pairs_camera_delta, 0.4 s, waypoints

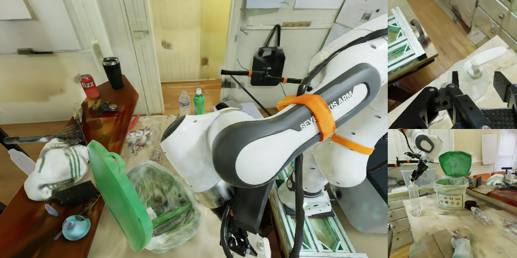R 148 269 428, 55 79 27, -53 58 -61, 50. Camera 727, 0 -73 -68

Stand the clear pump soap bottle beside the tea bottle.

position x=+18 y=+20 z=+6 rotation rx=+0.2 ry=-0.5 rz=+0.5 grip=+1
